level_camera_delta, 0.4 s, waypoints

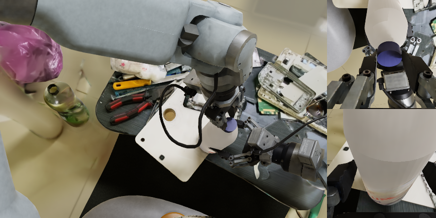R 136 848 205, -82 43 38, 42 0 91, 74. L 139 727 204, 24 96 -17, 63 -1 78, 31. Camera 1235, 0 95 31, 100 0 0

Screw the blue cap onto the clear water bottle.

R501500502500501500483 L499502503499580502481
